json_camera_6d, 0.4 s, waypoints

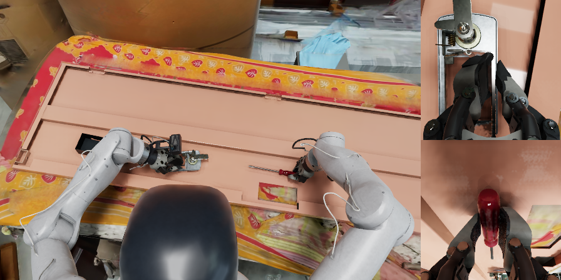R 318 130 1200, -20 39 90, -20 88 -43, 21. L -115 97 1169, 73 32 61, 6 86 -52, 3. Camera 1146, 1 -47 -88
{"right": {"position": [0.318, 0.130, 1.200], "rotation": [0.959, 0.263, 0.104, -0.195, 0.881, -0.430], "gripper": 0.021}, "left": {"position": [-0.115, 0.097, 1.169], "rotation": [0.684, -0.411, -0.603, 0.059, 0.855, -0.515], "gripper": 0.003}}

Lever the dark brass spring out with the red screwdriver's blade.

{"right": {"position": [0.315, 0.121, 1.182], "rotation": [0.959, 0.261, 0.111, -0.191, 0.883, -0.430], "gripper": 0.000}, "left": {"position": [-0.115, 0.097, 1.169], "rotation": [0.685, -0.410, -0.602, 0.059, 0.855, -0.515], "gripper": 0.000}}
